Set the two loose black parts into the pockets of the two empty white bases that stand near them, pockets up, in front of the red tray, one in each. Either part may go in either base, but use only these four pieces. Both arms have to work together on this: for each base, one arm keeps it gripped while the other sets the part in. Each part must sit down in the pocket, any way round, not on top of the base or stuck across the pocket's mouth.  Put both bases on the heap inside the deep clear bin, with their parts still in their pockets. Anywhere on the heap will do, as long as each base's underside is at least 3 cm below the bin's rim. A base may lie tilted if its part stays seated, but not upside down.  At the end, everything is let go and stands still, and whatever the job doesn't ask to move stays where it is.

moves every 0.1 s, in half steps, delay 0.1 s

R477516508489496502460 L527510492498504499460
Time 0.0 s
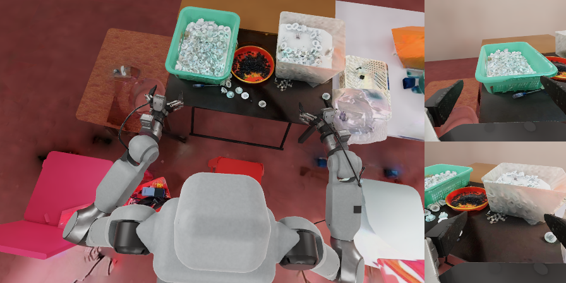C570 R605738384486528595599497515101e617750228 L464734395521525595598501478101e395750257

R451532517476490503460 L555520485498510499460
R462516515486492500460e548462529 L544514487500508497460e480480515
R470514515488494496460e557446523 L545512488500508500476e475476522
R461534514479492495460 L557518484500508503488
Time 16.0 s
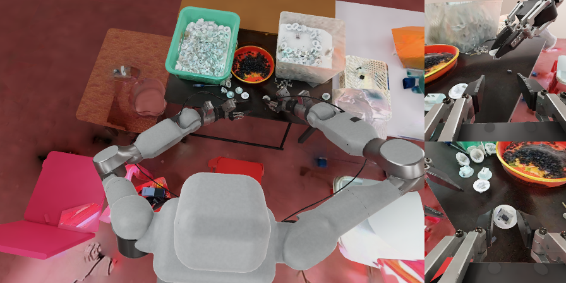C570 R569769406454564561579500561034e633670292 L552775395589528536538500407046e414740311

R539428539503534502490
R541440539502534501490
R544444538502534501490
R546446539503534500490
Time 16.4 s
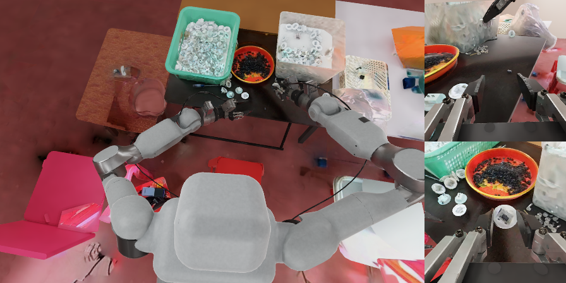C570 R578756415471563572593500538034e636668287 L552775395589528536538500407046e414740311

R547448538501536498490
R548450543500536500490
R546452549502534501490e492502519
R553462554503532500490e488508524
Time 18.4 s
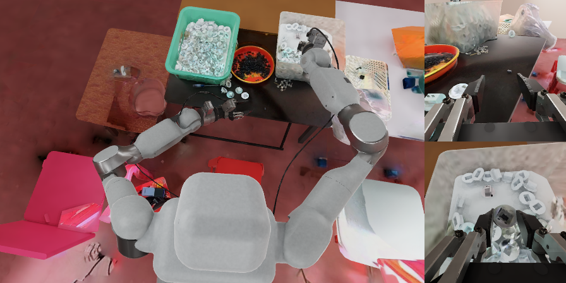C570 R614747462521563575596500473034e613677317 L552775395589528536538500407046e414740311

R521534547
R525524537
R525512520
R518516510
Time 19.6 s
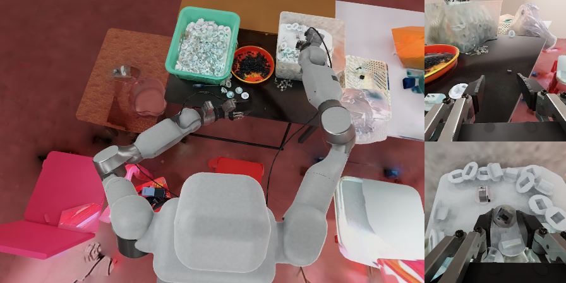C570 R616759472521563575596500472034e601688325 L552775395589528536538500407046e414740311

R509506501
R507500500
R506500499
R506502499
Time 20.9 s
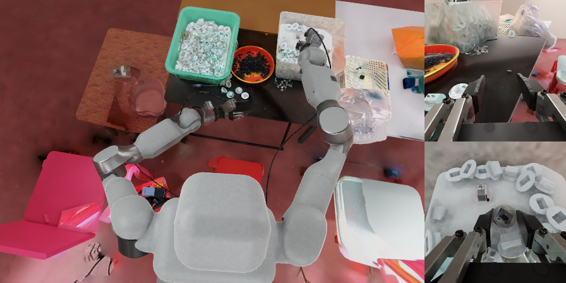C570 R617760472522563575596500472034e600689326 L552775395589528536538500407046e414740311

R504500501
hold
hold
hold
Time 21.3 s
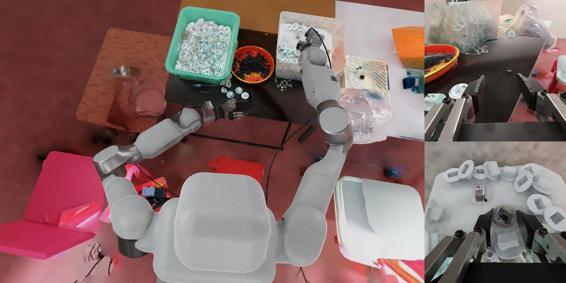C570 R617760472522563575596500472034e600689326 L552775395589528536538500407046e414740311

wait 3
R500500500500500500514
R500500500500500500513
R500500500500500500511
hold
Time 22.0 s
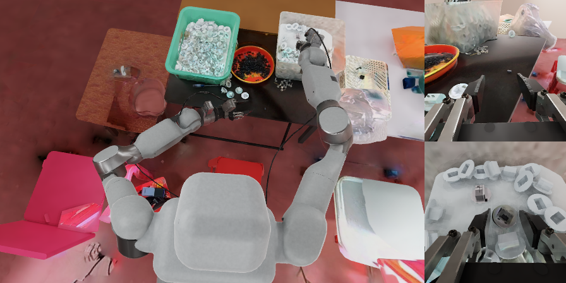C570 R617760472522563575596500472045e600689326 L552775395589528536538500407046e414740311

hold
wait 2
R496472488
R493446475
R491452484
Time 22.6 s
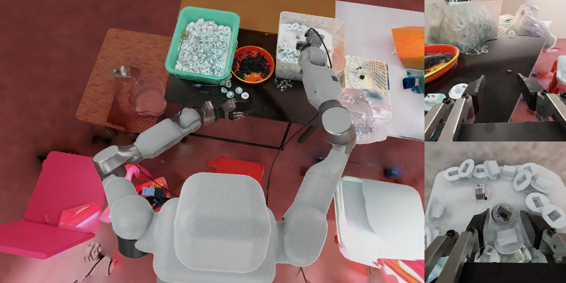C570 R618756469523563574596499471045e604686324 L552775395589528536538500407046e414740311

R479464473498498503500
R477466452495498504500
R481454450496496502500
R473466444495494504500
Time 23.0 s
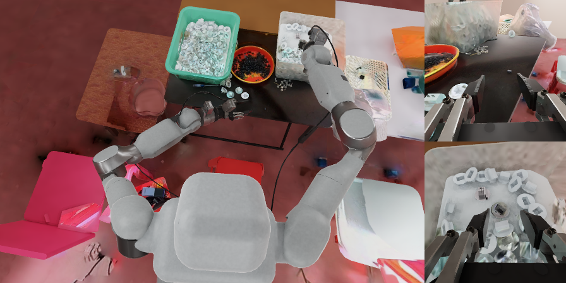C570 R616748462522564573596499472045e613678317 L552775395589528536538500407046e414740311

R467480435492494504500
R472484429491494503500e550486452
R477488457494496501500e531494470
R473490459495492504500
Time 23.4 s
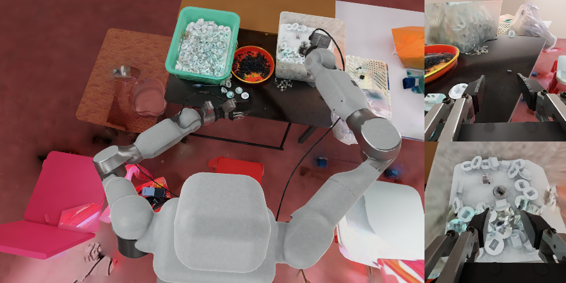C570 R612745450519569570597499474045e622673308 L552775395589528536538500407046e414740311

R470490442492486504500
R476486432491486503500
R481492460494490501500
R471498461494482501500
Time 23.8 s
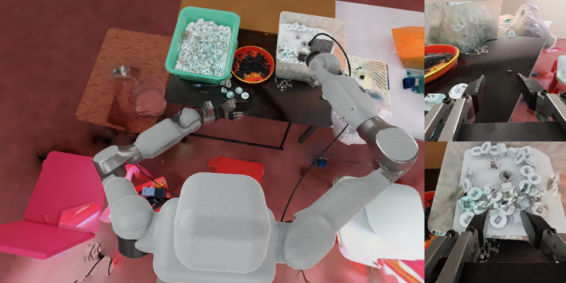C570 R607743440512572568598500482045e627671301 L552775395589528536538500407046e414740311

R467504443492472501500
R481500457494482501500
R477504467494478501500
R465508459493468500500e508474479
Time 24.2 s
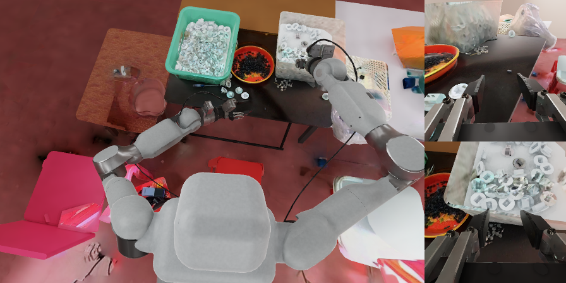C570 R600744431499576565600500501045e631669295 L552775395589528536538500407046e414740311

R477512457491468499500e505468479
R474514460491466496500
R475516463491466499500 L495500504499492502500
R478518465493468500500 L489500509498482503500
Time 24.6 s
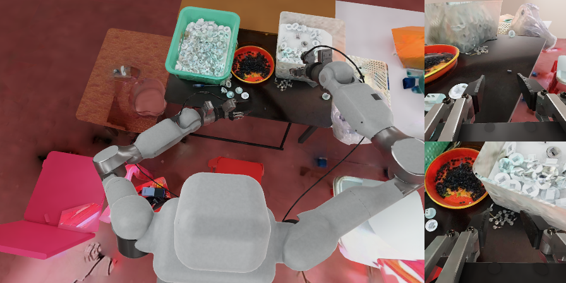C570 R593747422484580558596500527045e631665293 L551775396588528538540501408046e414740311

R483520469492468497500e489472502 L488498506498480503500
R480520466492466497500e481464509 L489498505498480503500
R485520470495466494500 L488498506498480503500
R485524470495468494500 L488498506498480503500
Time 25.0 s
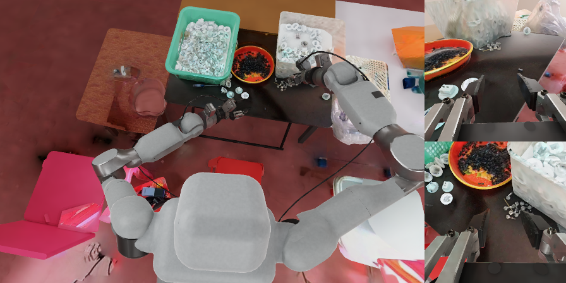C570 R588752415472583548586500551045e629661294 L549775398580532551554501416046e413742308

R479526471493468495500 L489498509498478503500
R476528471493466495500e474484526 L490498508497478500500
R481530472495466494500e473486528 L494498505497480500500
R485530472496466492500 L493502507496480502500
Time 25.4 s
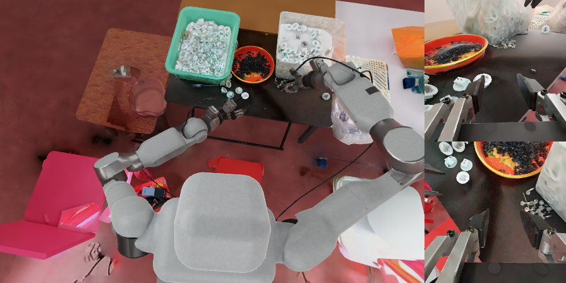C570 R583758408464586535570500572045e626659298 L545775401570534563567501426046e415745306

R482530473495468494472 L494500508496480502500
R481536472495468494472 L493500510496480502500
R479534473496466492481 L494502513496480502500
R479534473496466492500 L495504514496478502500
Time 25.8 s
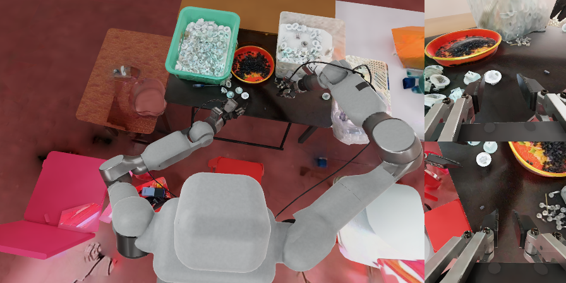C570 R578764402461589523549499587019e621659304 L543776404558537572578500437046e419749305

R479534478497466493500 L499514519497480500500
R482536480497468493500 L506522523497484500500
R491522489496482495500 L499520519498490503500
R493518493498484496500 L498508506
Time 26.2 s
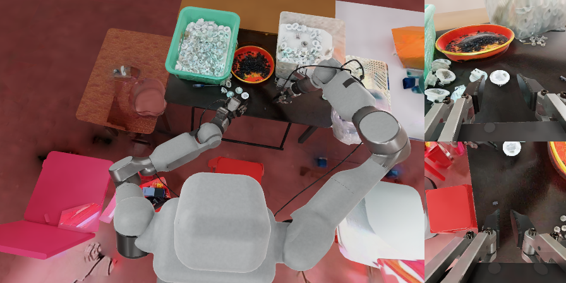C570 R574771398461591512530500595018e616661310 L544778408550539577584500446046e425752305

R492520494499478494500e489518516 L495502504
R489524492499480494500e487520518 L496500502
R488512499501490498500
R494510498500490497500
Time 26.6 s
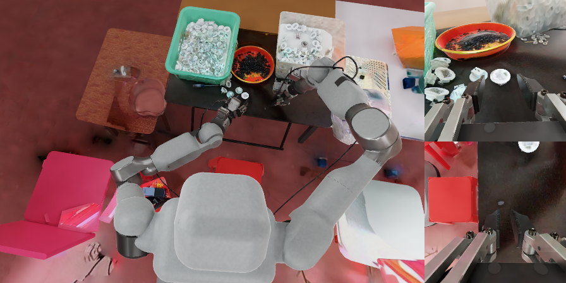C570 R573775396463593507518500598018e613664313 L544779408549539578584500446046e426752305

R496512499500488497500
R494514501500488497500
R497514500500490497500
R496512499500488497500
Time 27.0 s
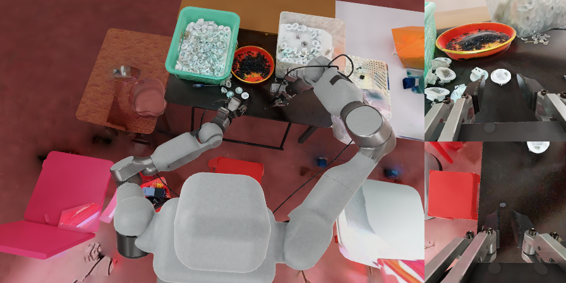C570 R572777396465594504509500600018e611665315 L543779408549540578584500446046e426752305

R496512499500490497500
R499506502
hold
hold
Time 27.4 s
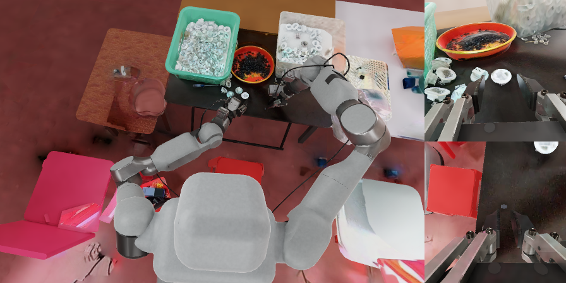C570 R571779396466594502505500600018e609666317 L543779408549540578585500447046e426752306

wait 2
R496514499 L510512514
R490530500500504500500 L521524527
R487532498500506500500 L523524526
R488524496 L518518520
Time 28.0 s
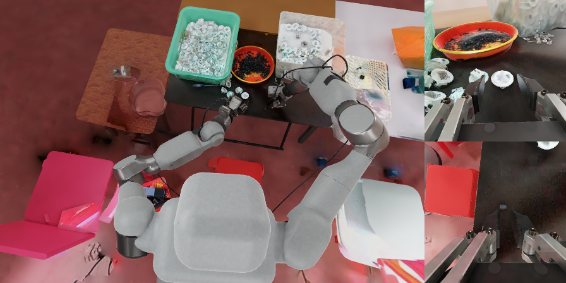C570 R570783396466594503507499600018e609667318 L546782412549539578585500447046e429752307

R491514496 L509508511
R494510498 L505504503
R493504500 L506502499
R494502501 L506500499
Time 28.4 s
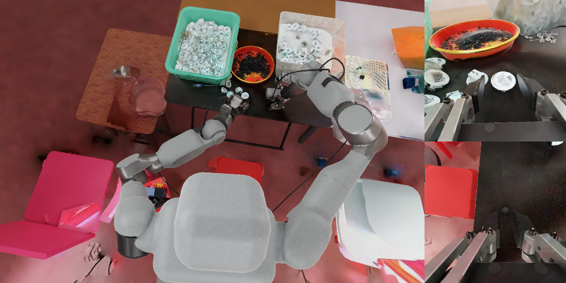C570 R570785396466594503507500600018e609668318 L546783414548540578585501447046e431752308

R496500502500502500482 L506500499501500498460
R496500502500502500482 L504500498501500498460
R494500501500500500491 L505504496498500499466
R496500499500500500492 L505504496498502499467
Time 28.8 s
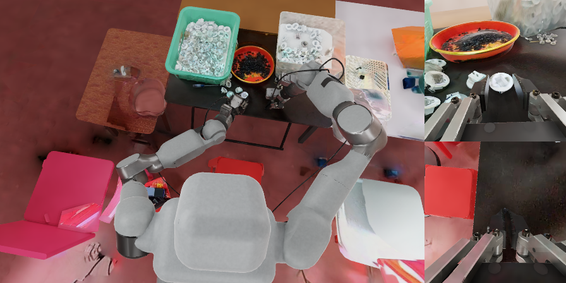C570 R569785396467594503508500600008e609669318 L547782414548539578585501447034e431752308

R497500500500500500492 L504504498498502499467
R497500500500500500492 L501504498500500500467
R497480500
R500462500
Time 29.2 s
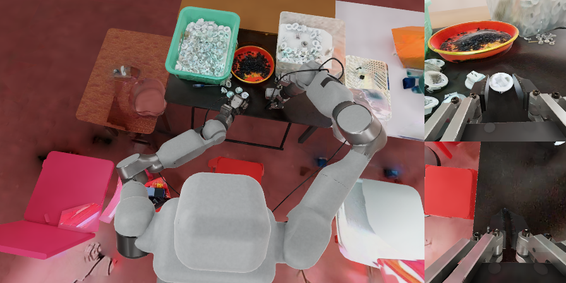C570 R569784396467594502507500600008e608668318 L547782414549539578585500447034e431753308

R485452514 L502504497
R470456523e492494504 L502504497
R449472535e477508518 Le497492508
R439486543 L501504498e497492508
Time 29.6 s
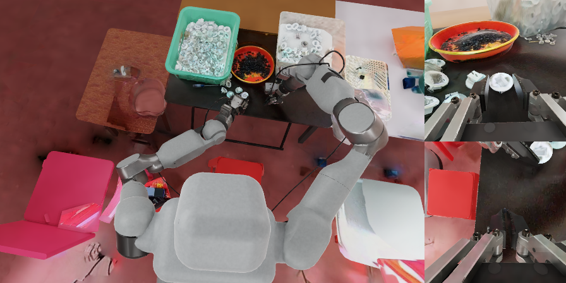C570 R564776400467594503508500600008e606666319 L547782414549538578585500447034e431752308

R448498532
R457498531
R461500531
R461500529
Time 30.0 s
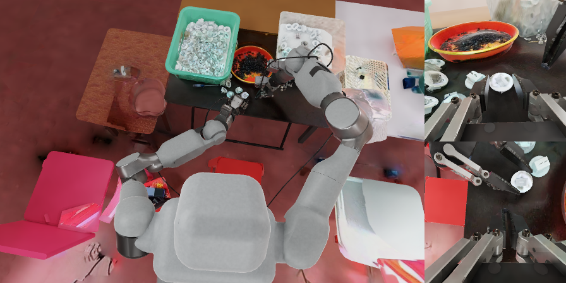C570 R554776406467594503507500600008e599669324 L547782414549538578585500447034e431752309

R470500523
R481500516
R485504511
R486508510
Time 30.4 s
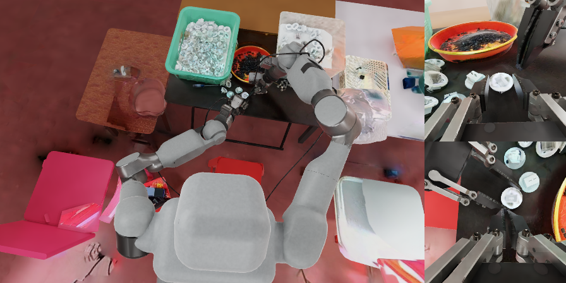C570 R550776410467594503507499600008e594671327 L547782414549538578585500447034e431752309

R484508509
R485508507
R487506508
R487508508e495520504
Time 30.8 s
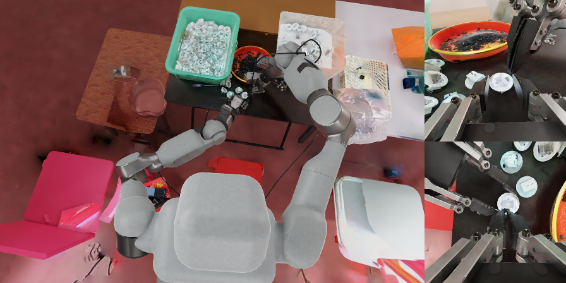C570 R548778411467594503507500600008e592673328 L547782414549538578585500447034e431751309

R488506506e497520505 Le497492508
R491502503 Le497492508
hold
hold
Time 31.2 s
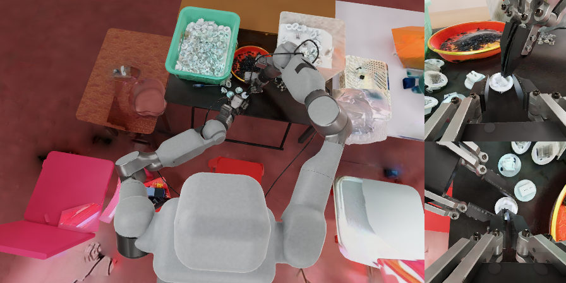C570 R547779412467594503507500600008e591676329 L547782414549538578585500447034e430751310

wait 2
R495510504
R491520506
R492522501
R496516502
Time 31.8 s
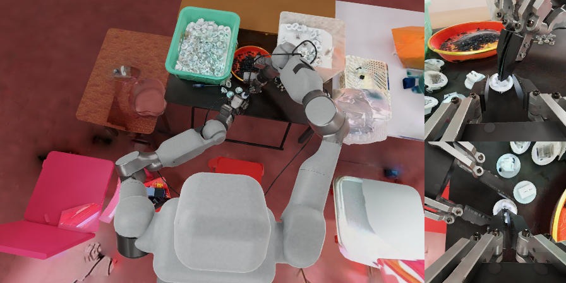C570 R545782412467594503508500600008e590677330 L547782414549538578585500447034e430751310

R499510502
R499508502
R499504502500498503514
R499500502502498501505
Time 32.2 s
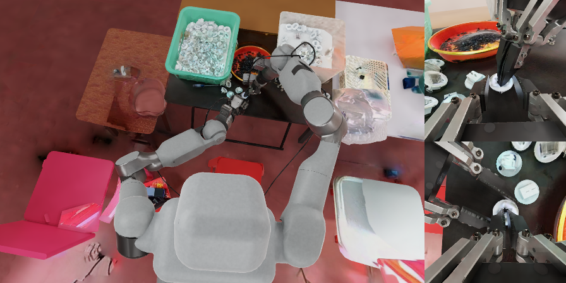C570 R545783412466594503507500600010e590679330 L547782414549538578585500447034e430751310

hold
hold
hold
hold
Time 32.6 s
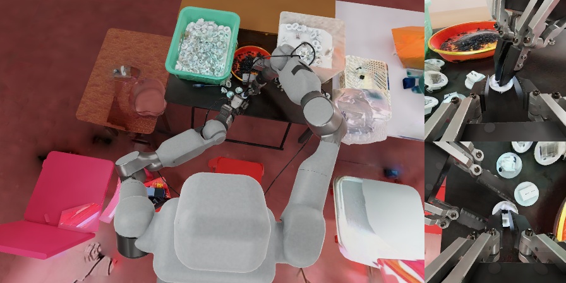C570 R545783413466594503507499600013e590678330 L547782414549538578585500447034e430751310

R503488500
R501474498
R501476498500512510500 L500500500499500502514
R502488497502524518500e563504473 L501500498499500502513
R507498490502526521500e576510465 L489486480500500500511
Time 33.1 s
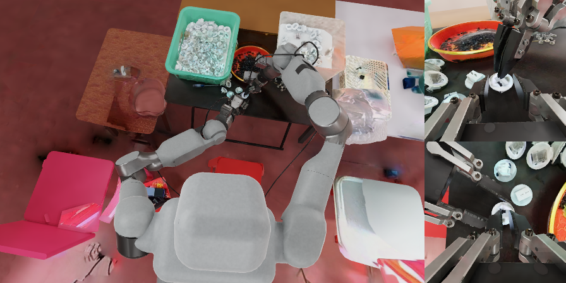C570 R547779413462592508516499599013e596677327 L547784413548541578585501447043e429751309

R495496487503524524500 L480460466
R492496487502522521500 L476448454
R496498488503520517500 L477442450503502495500
R494498488504516512500 L483448459503502495500
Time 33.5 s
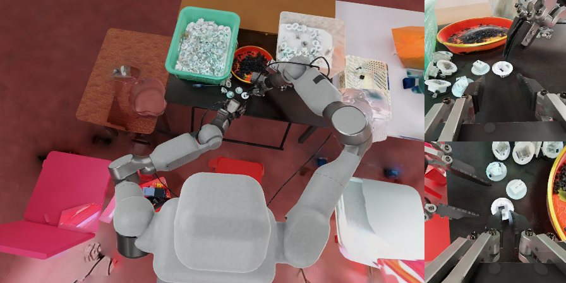C570 R547778412451585519534499594013e609678320 L540780404548541578585501447046e423750306

R494500488502512511500 L485452465
R493498493502510511500 L486456468
R496500495501510508500 L488458472
R496500495503508507500 L492462480
